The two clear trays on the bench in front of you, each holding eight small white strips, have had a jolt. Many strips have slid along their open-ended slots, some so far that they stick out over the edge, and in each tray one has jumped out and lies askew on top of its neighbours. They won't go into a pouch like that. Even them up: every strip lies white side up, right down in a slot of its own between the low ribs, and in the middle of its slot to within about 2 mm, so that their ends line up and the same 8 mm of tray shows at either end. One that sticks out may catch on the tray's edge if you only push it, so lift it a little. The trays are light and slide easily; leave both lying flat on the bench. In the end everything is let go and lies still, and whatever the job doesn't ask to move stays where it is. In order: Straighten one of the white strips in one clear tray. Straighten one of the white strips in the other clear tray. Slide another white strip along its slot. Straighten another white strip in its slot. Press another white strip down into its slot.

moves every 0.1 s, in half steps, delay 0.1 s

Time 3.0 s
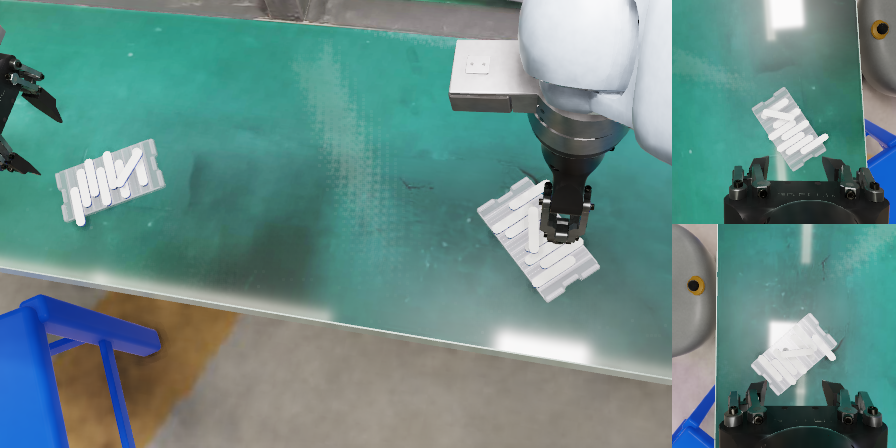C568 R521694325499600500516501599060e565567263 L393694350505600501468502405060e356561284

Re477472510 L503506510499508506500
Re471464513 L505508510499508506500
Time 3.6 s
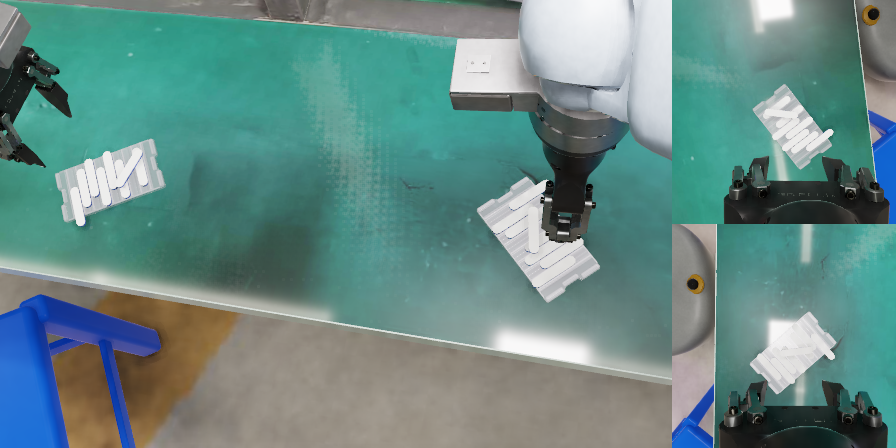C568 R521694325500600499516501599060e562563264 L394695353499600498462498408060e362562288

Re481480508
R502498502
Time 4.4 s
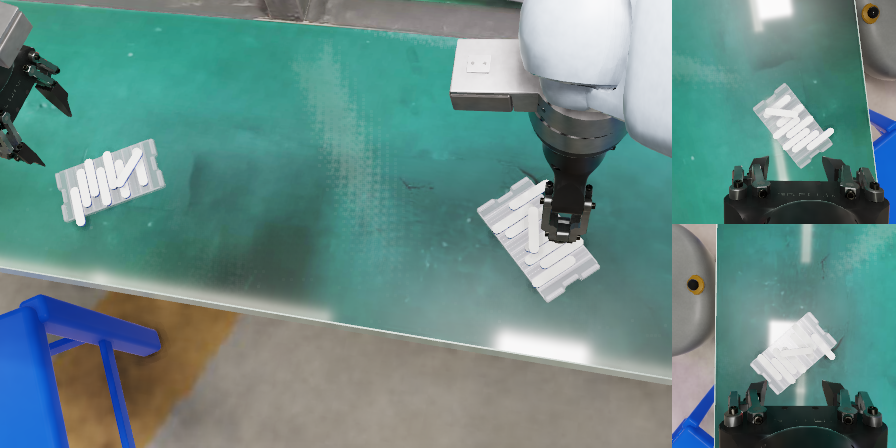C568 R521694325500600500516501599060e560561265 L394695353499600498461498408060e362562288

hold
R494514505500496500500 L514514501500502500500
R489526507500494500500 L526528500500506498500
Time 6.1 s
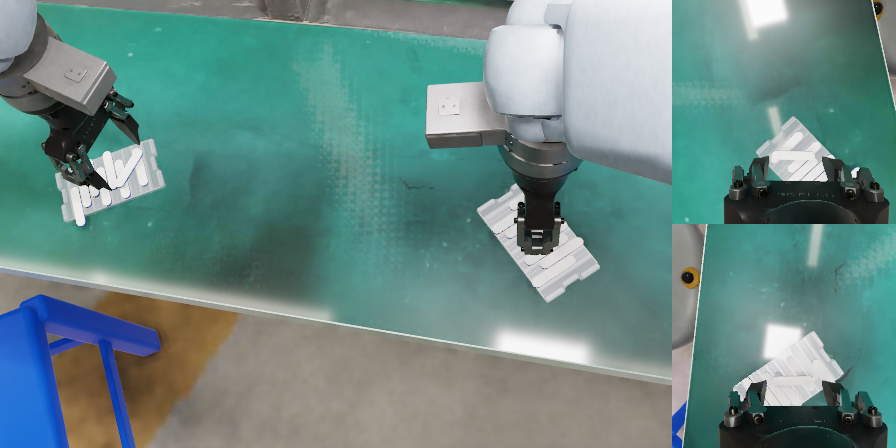C568 R515710328500600500506500600060e549566277 L406713353499600498452498412060e371574295

R500510500500498498500e485500509 L502510502
R502506500 L502506502
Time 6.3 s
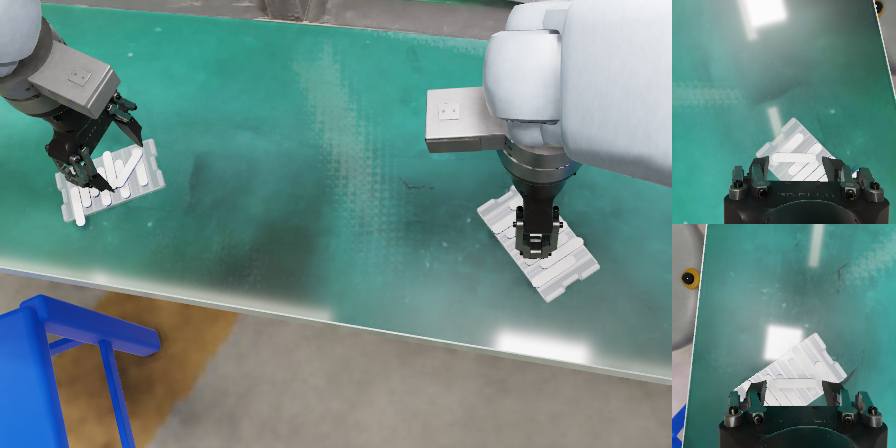C568 R515711328500600499506501600060e548567278 L406714353499600498452498412060e371574296

hold
hold
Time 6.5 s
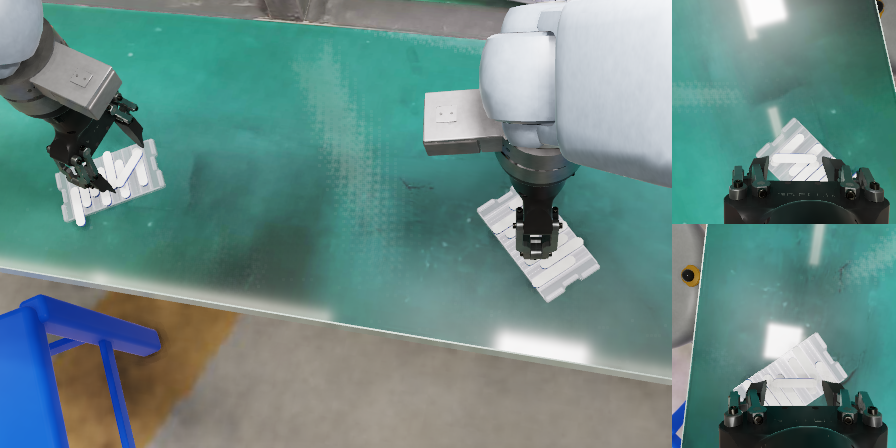C568 R515712328500600500505500600060e547567278 L406715353499600498452498412060e371575296

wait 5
R500500502500500502493 L500500500500502500495
R500502502500500502493 L500502500500502500495
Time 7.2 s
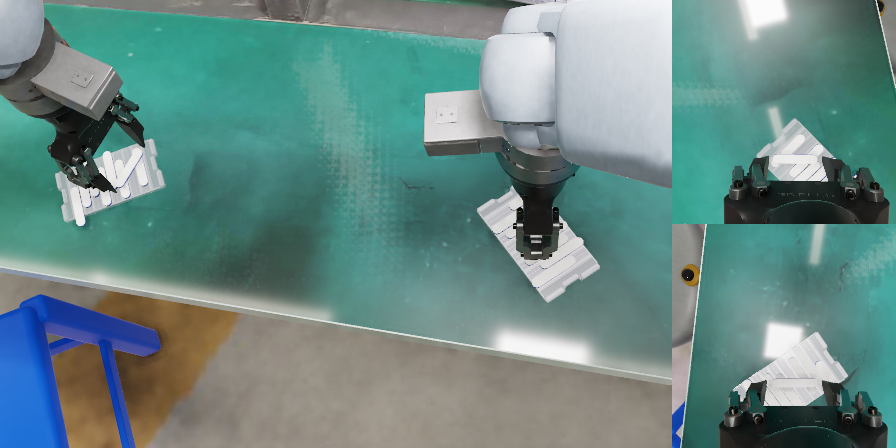C568 R515712328500600500505500600059e547567278 L406715353499600498452498413059e371575296

R500500500498500500483 L500500500500502500484
R498500498498500500486 L500500500500500500486
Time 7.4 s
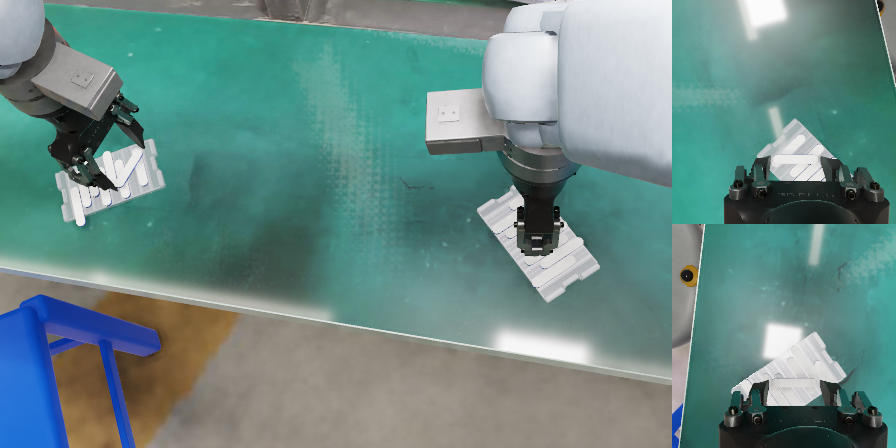C568 R515712328500600499505501600053e547567278 L406715353499600499451498413054e371575296

R498498500500500500493 L500500500500500500493
hold
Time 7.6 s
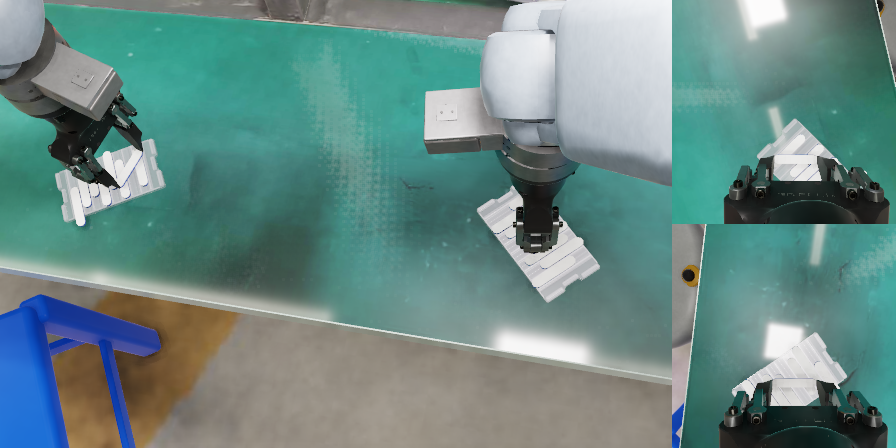C568 R515712328500600499505501600047e547567278 L406715353499600499451498413047e371575296

hold
hold
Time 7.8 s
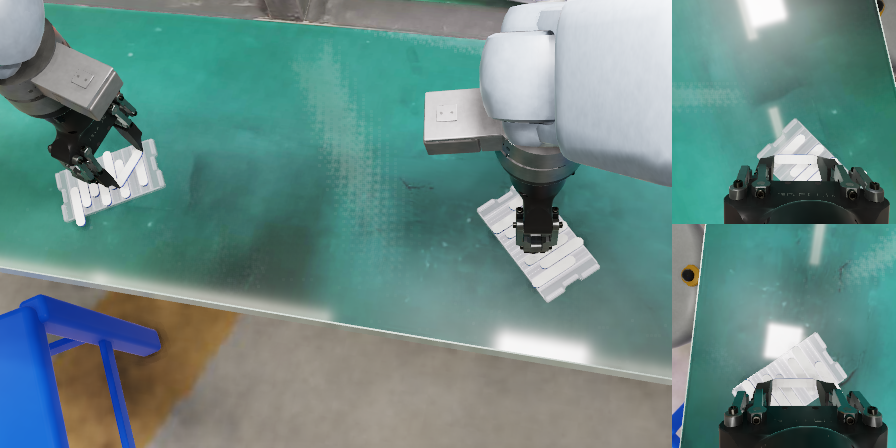C568 R515712328500600499505501600047e547567278 L406715353499600499451498413048e371575296

R500498500500500500507
R500492500500508500500 L500492500500492500500
R500486500500516500500 L500486500500484500500
R500488502500526500500 L502486500500474500500
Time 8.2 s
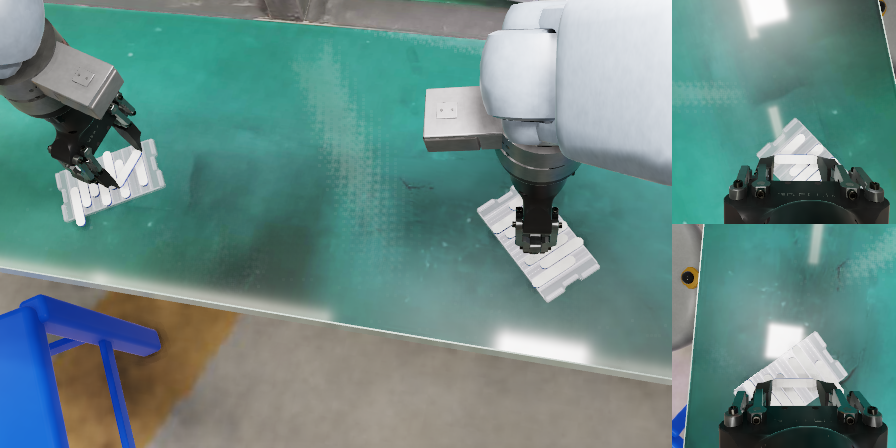C568 R515711328500600499509501600047e548567278 L406715353499600499454498411048e371575296

R498494502500532500500e498492498 L502490500500468500500
R500498500500536500500e492492503 L502496498500466498500
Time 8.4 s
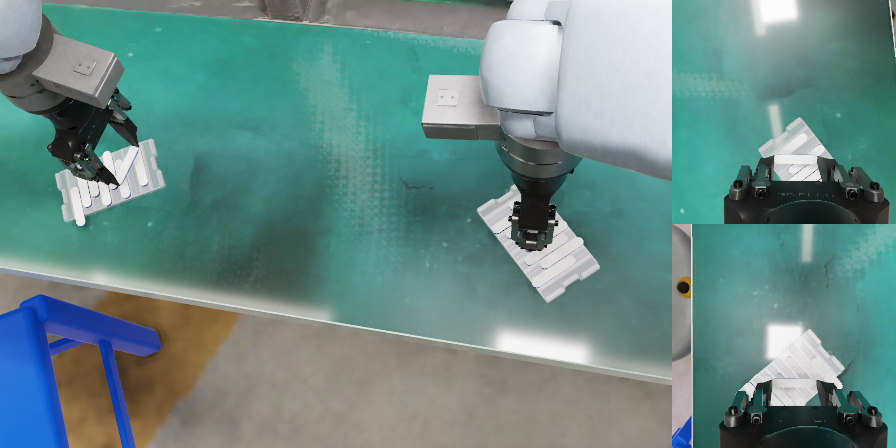C568 R515710328500600499520501598047e548566277 L406713353499600499464498407048e370574295

R504498502500536498500 L500496498500466498500
R504498500500534500500 L500498498498466500500
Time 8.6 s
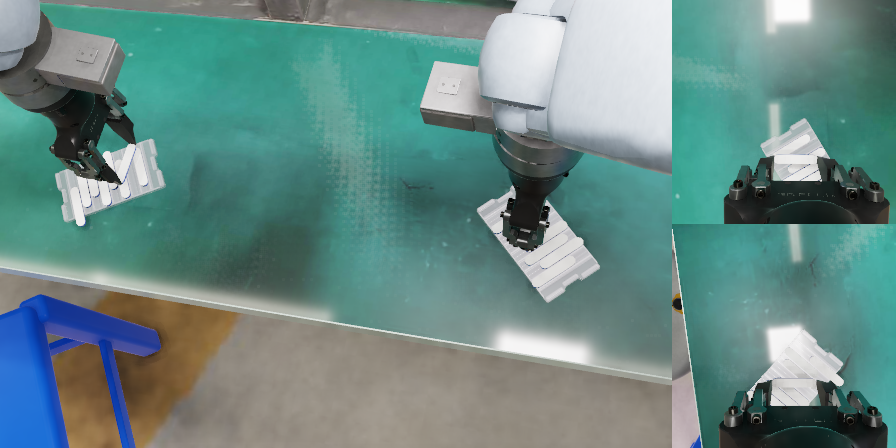C568 R515710328500600499533501594047e548566277 L406713353499600499476499403048e369575295

R500498500500534500500 L502500498498466500500
R500500498500536500500e486490505 L502502500500466500500
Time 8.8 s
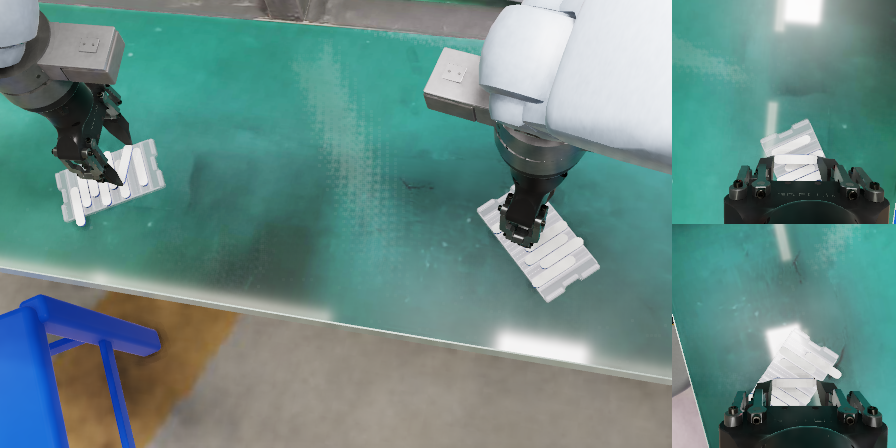C568 R516709328500600499545501589047e549566277 L406712353499600498488498401048e368575295

R496502498500536500500e477484508 L500502500500464500500
R506500501500534498500 L500502498500466498500
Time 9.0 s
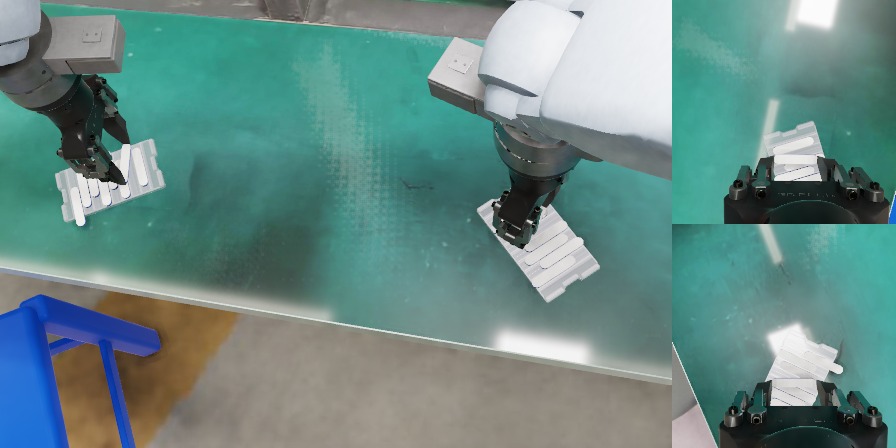C568 R516709328499600499557501582047e548566277 L405713353499600498501498400048e367576295

R506502499500536498500 L500504498500466498500
R502504500500536500500e488494505 L500504498500472500500e514488503
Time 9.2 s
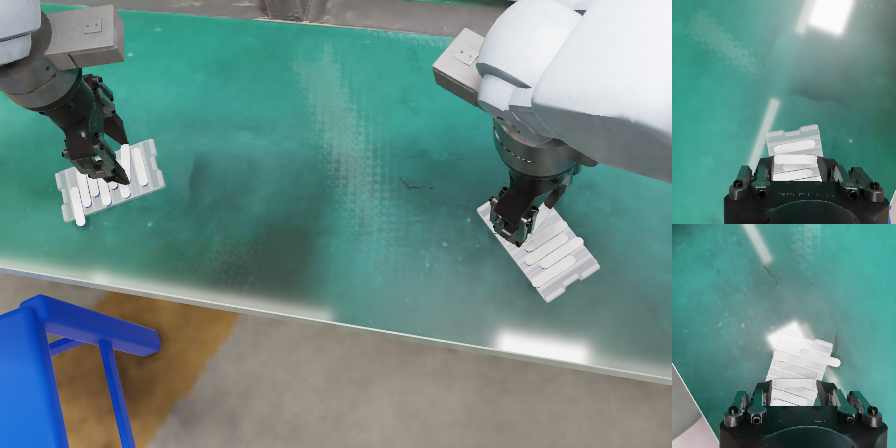C568 R517709328500600499567501574047e547565277 L405713353500600498513498401048e366577295

R498504498500536500500e477486510 L504504496500480500500e527480505
R504502504502528498500 L496498502502490502500
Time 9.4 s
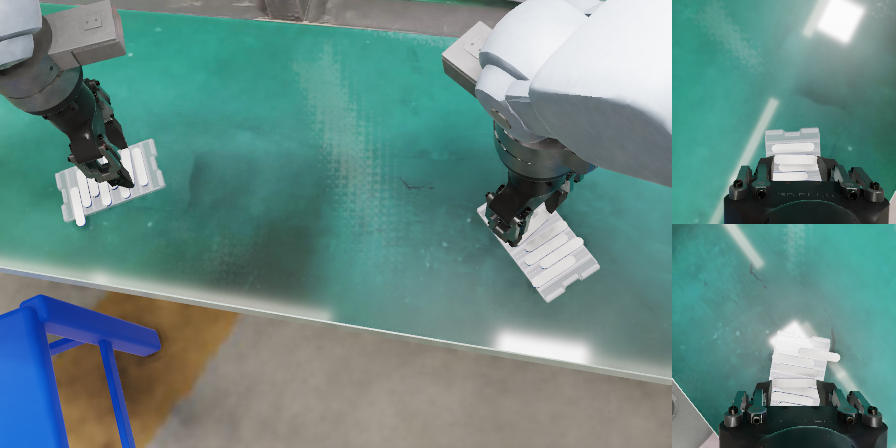C568 R516710328499600499577502564047e547565278 L405714352501600498523498403048e367577295

R504502502502520498500 L496500500500492500500
R502504500500512500500e467484511 L500504498e527484505
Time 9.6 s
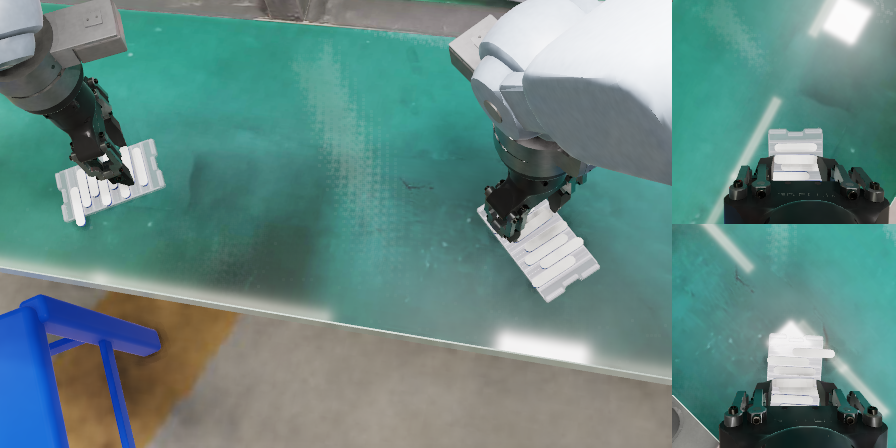C568 R517710328500600500582501557047e545564278 L405713353501600499526498403048e369575295

R498506498498506500500e453478517 L500504500e537478507
R504502502 L494500505
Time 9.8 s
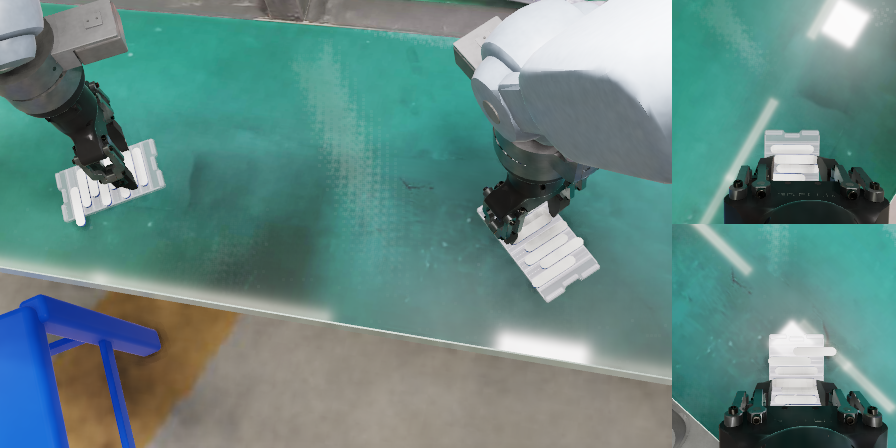C568 R517711327499600499584501553047e543563279 L405714352502600497527497404048e371574296

R504502504 L494498505
R502502502e463484510
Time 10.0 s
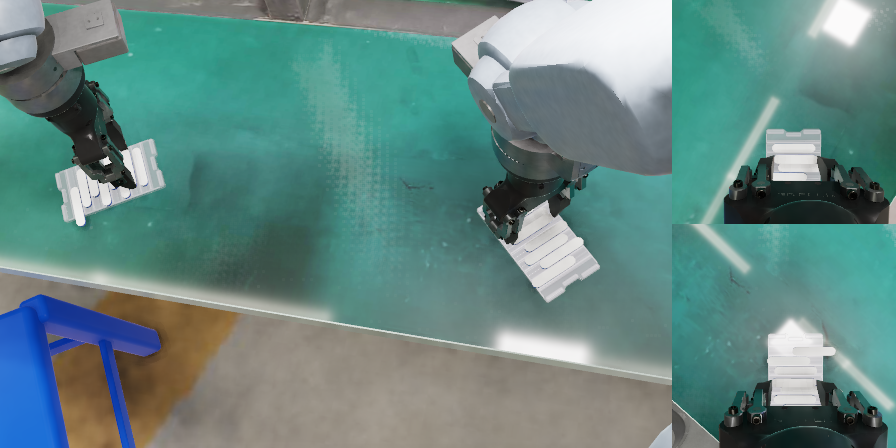C568 R517711328500600499585501553047e539562280 L405714352501600498527498404048e373573296

Re455480512 Le528484503
R506500501 Le528484503
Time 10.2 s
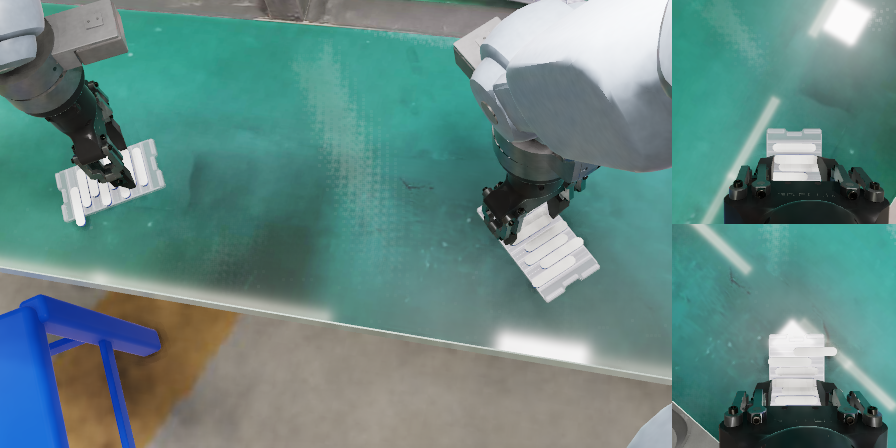C568 R517711327499600499585501553047e537561281 L405715352501600498527498404048e374573296

R506500501 L496496504
hold
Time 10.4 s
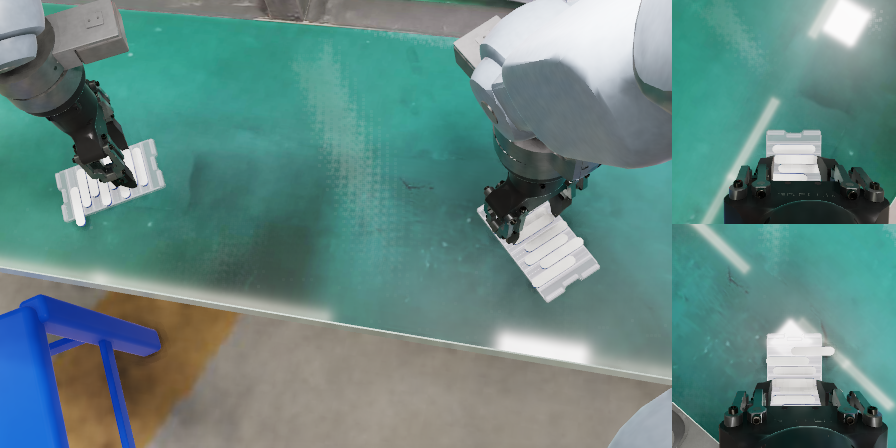C568 R517711328500600499585501553047e535560281 L405714352501600498527498404048e376571296

hold
hold
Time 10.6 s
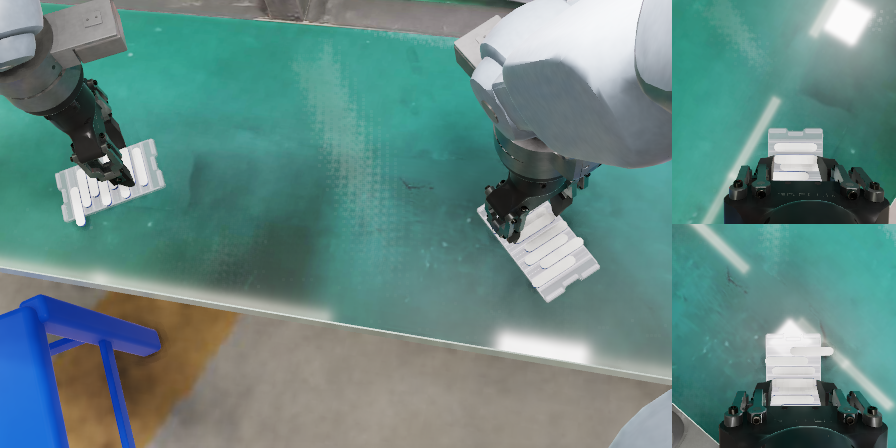C568 R517711328500600499585501553047e535560282 L405714353501600498527498404048e376571296

hold
hold
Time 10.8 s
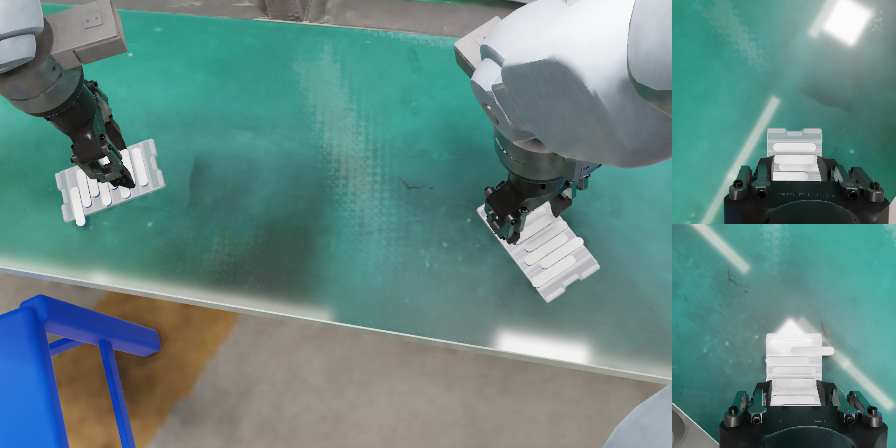C568 R517711328500600499585501553047e535560282 L405714352501600498527498404048e376571296

hold
hold
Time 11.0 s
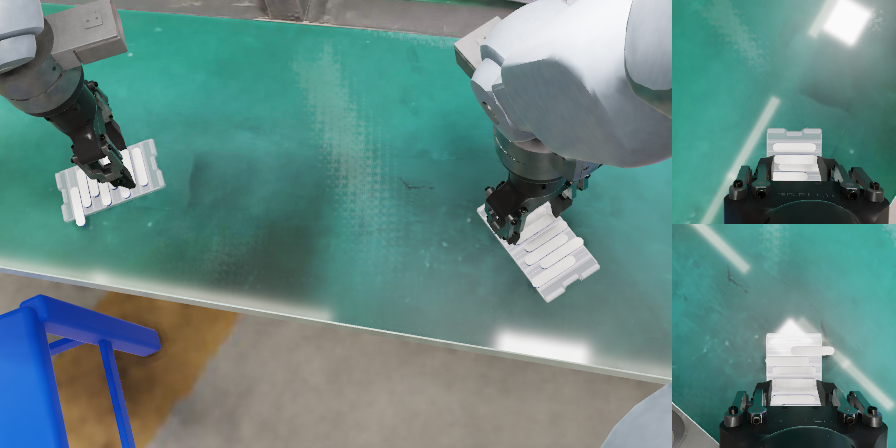C568 R517711328500600499585501553047e534560282 L405714352501600498527498404048e376571296

hold
R500504500 L500504500
R500508500 L500508500
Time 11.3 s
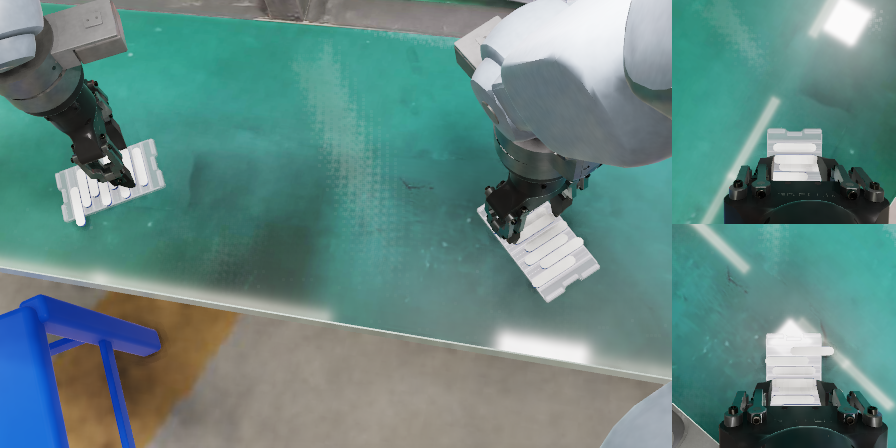C568 R517711328500600499585501553047e534560282 L405714352501600498527498404048e377571296

R500510498 L498508500
R502510496e479498508 L500510498e518498504
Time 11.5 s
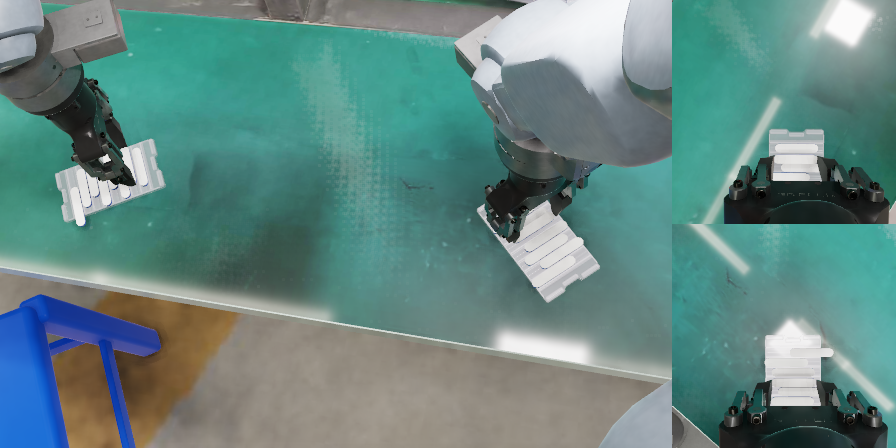C568 R517712328499600499585501553047e534560282 L405714353501600498527498404048e377571297

R502508498e477496508 L500510498e522496504
R502506498 L498506498
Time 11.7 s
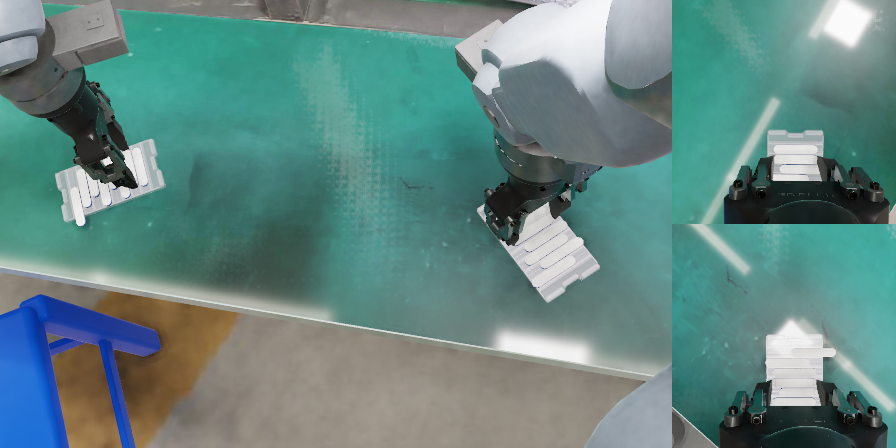C568 R517713328499600499585501553047e532560283 L405716352501600498527498404048e378571297

R502502500 L496502500
hold
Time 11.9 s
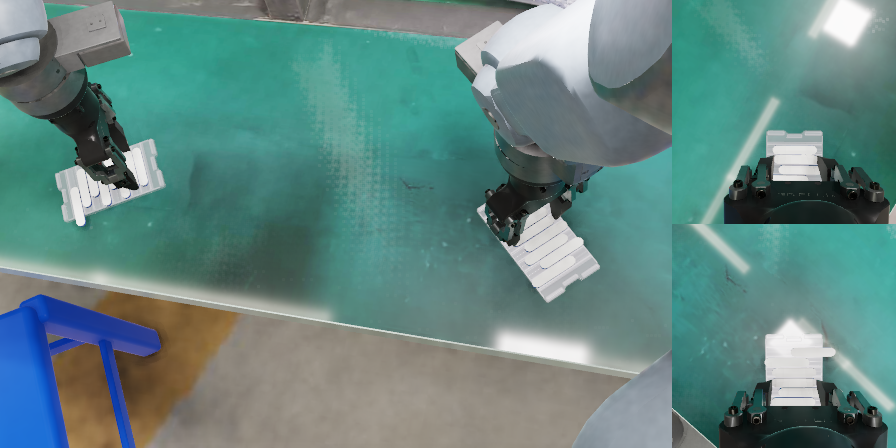C568 R517713328500600499585501553047e531560283 L405716352501600498527498404048e380571297

hold
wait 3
R500502500500498500514 L498498500
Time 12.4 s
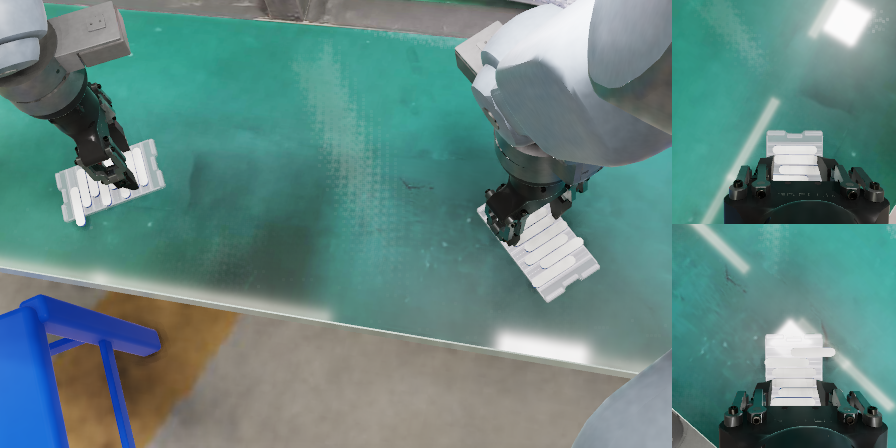C568 R517713328500600499585501553047e531560283 L405716352501600498527498404048e380571297

R500500500500498500510 L496494500
R500494500500500500510 L498496500
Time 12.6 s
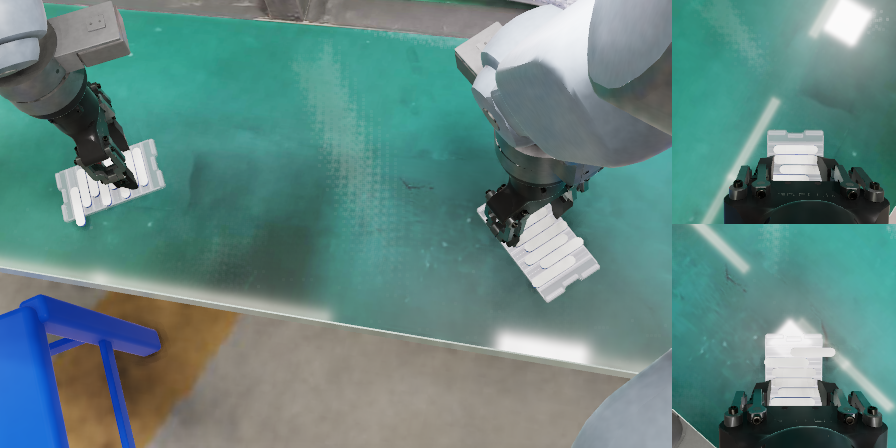C568 R517713328500600499584501554053e531560283 L405716353501600498527498404048e379571297

R500488500 L502500498
R500484520 L502504496
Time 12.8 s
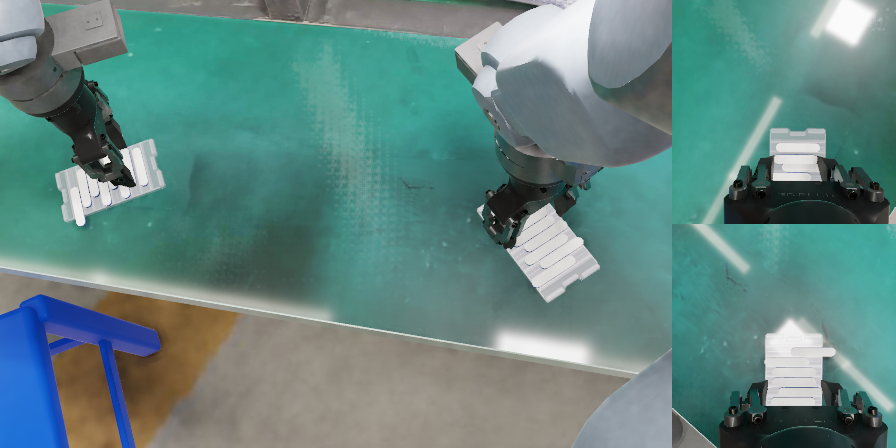C568 R517713328500600499584501554058e531560283 L404715353501600499527498404048e379570297

R499486536 L502504496e512498503
R498488544 L502504496e514498503
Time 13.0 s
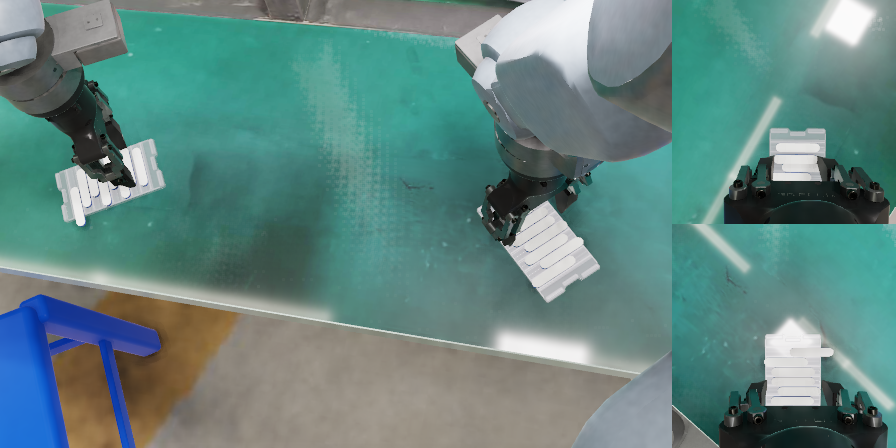C568 R518711329500600499585501553059e531559283 L404716353501600499528498404048e380570297

R497494528 L504502498
R498504520e483506510 L504502498
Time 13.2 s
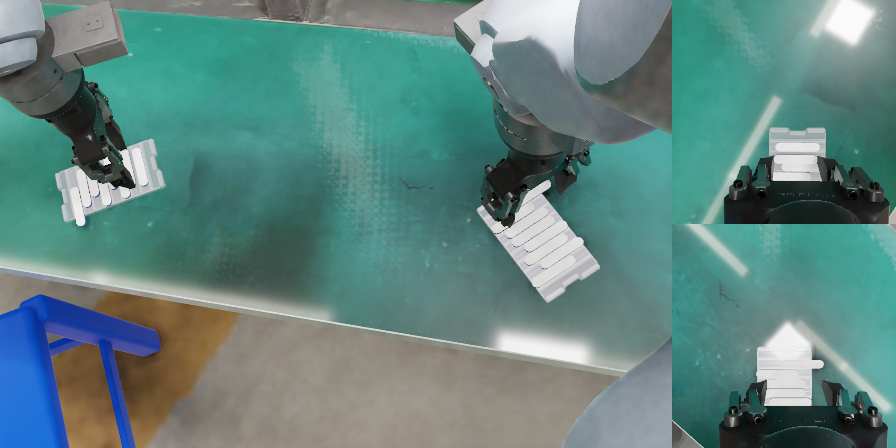C568 R518710333500600499585501553059e530560284 L404716353501600499527498404048e381570297

R498510518e481510510 L504502498
R500510518500502500500 L504502498
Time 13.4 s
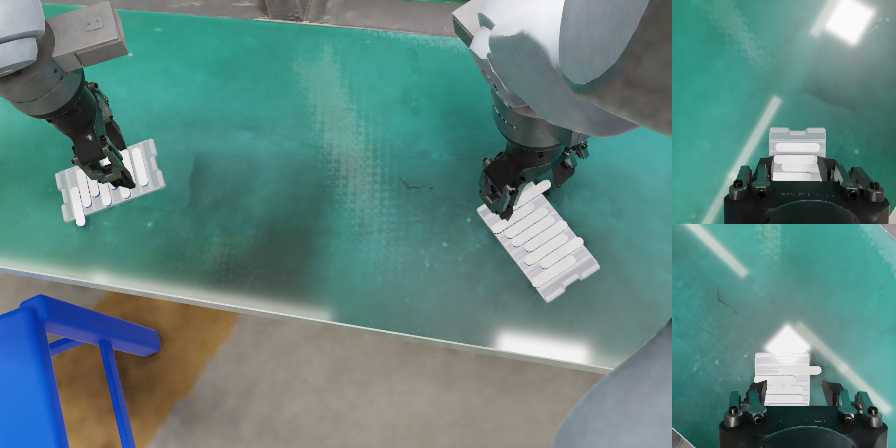C568 R517711335500600499585501553059e528561285 L404716353501600498527498404048e381570297

R502508516 L504502498
R501506512
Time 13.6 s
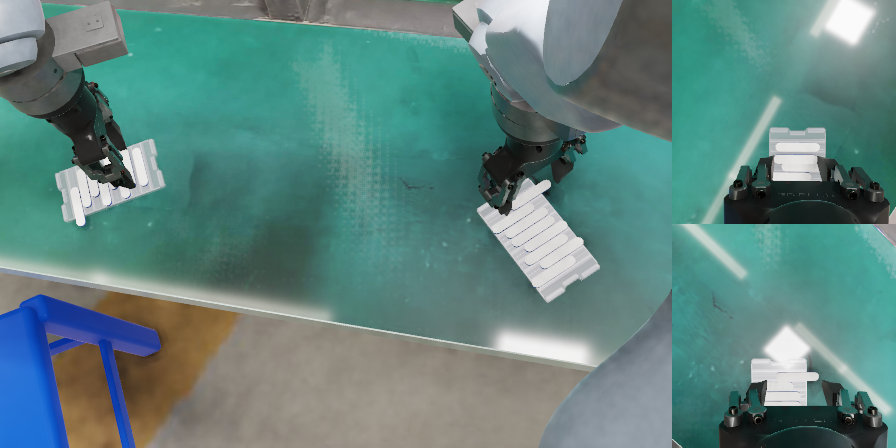C568 R517712337499600499585501553059e527562285 L404716353501600498527498404048e381570297

R499504508
R498506504
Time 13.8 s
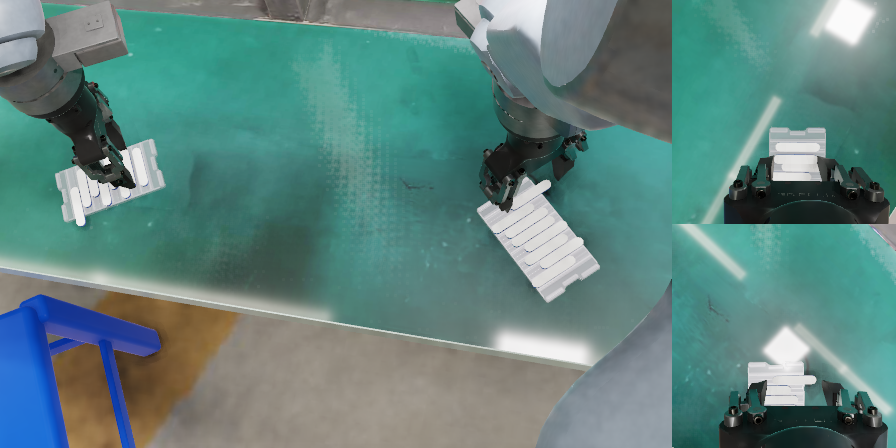C568 R517712337499600499585501552059e527563286 L404716353501600498527498404048e381570297

R498508502
R498510500
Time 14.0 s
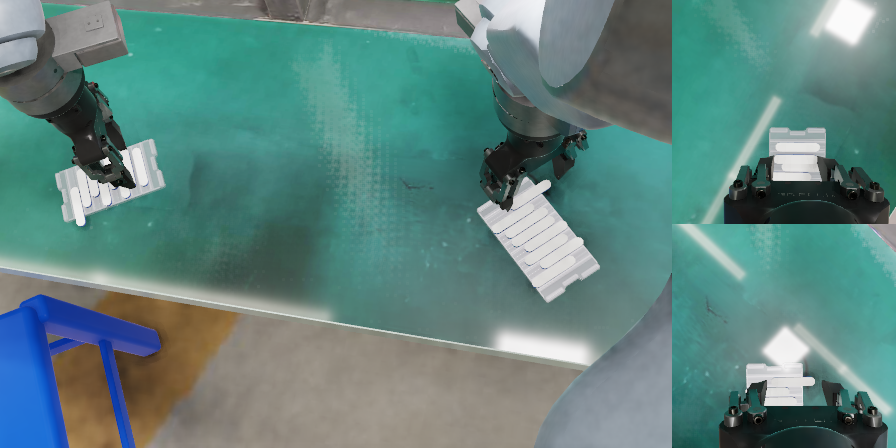C568 R518713338500600499585501552059e527563286 L404716353501600498527498404048e381570297

R496508502
R496504502
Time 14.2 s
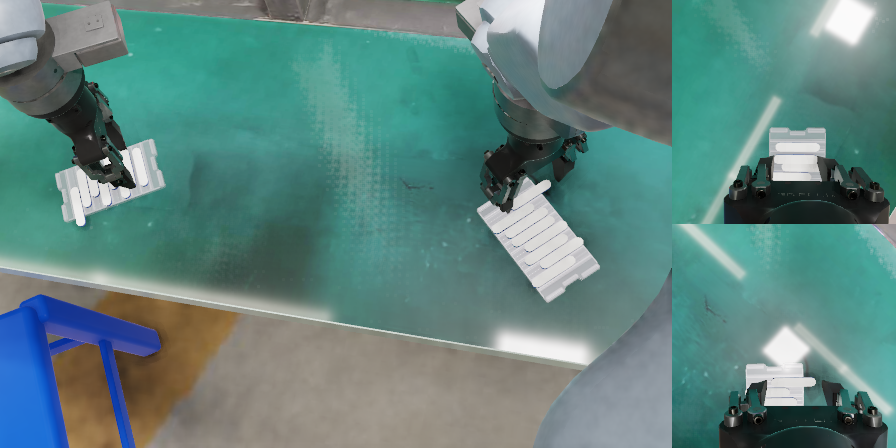C568 R518714338499600499585501552059e527564286 L404716353501600498527498404048e381570297

hold
hold
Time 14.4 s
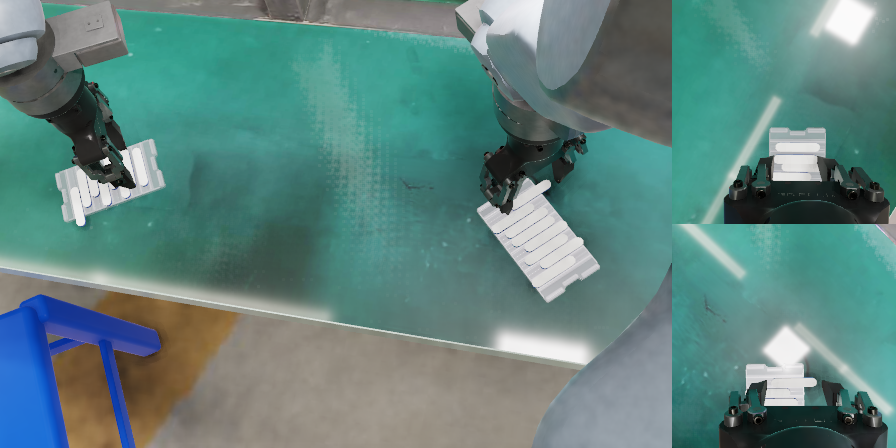C568 R518714338499600499585501552059e527565287 L404716353501600498527498404048e381570297

hold
hold
hold
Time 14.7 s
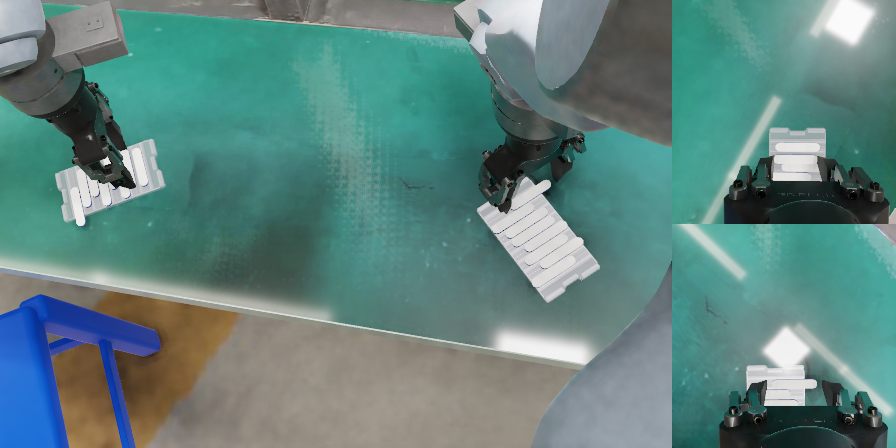C568 R517714338499600499585501552059e527565287 L404716353501600498527498404048e381570297

hold
R500498500502498500495 L502498498
R500496500502498500495 L502494498
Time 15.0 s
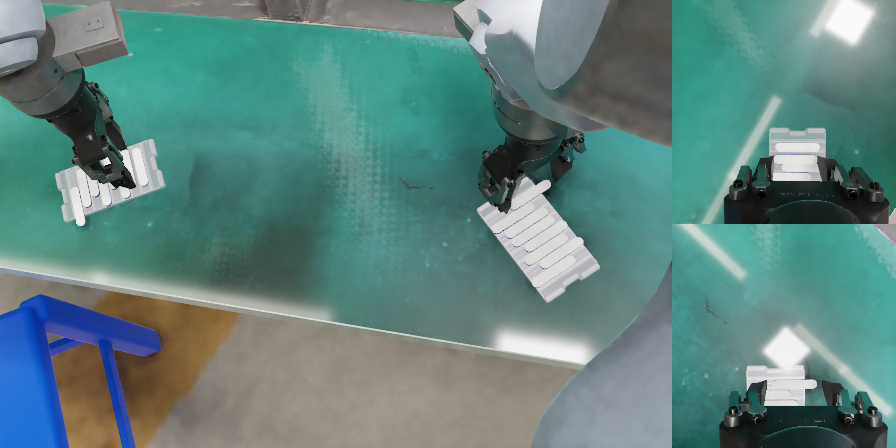C568 R517714338499600499585501553059e527564287 L404716353501600498527498404048e381570297

R500496500500500500485 L502494498
R502496500500500500487 L502494498
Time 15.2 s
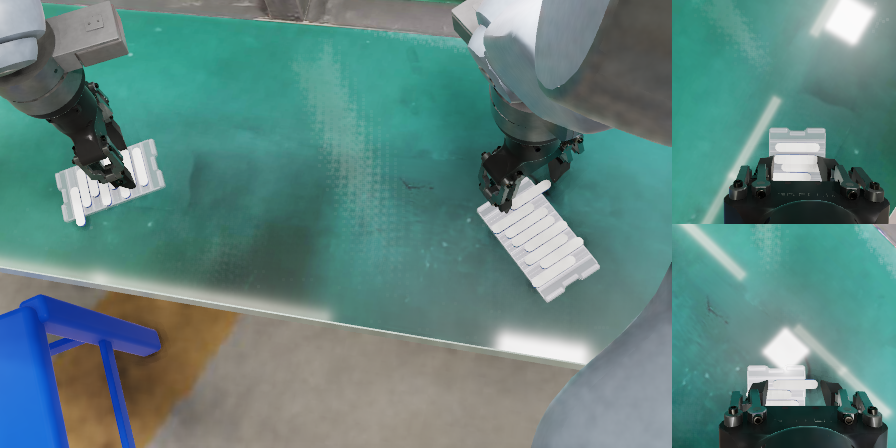C568 R517714338500600500585501553055e527564287 L404716353501600498527498404048e381570297

R502496500500500500491 L500494500
R502496500 L500496502
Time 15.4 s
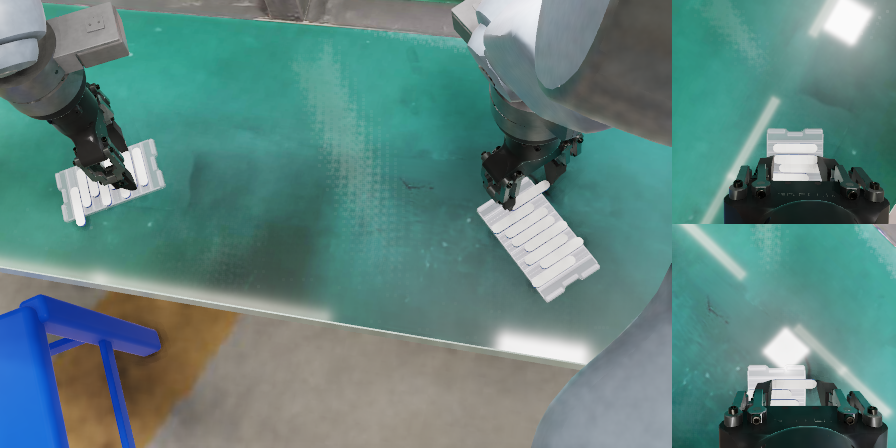C568 R517714338499600500585501553047e527564286 L405716352501600498527498404048e381570297

R493496495
R487498491
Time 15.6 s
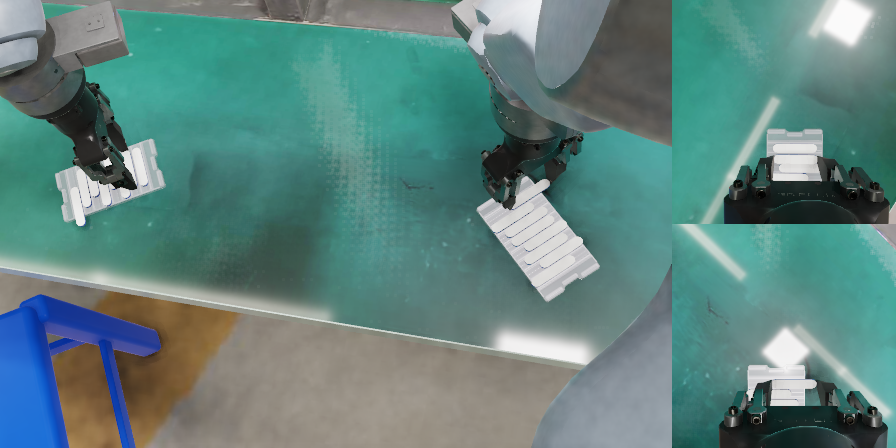C568 R517714338500600500585500553047e527564286 L405715352501600498527498404048e381570297

R485500489500500500506
R485500491 L498500502
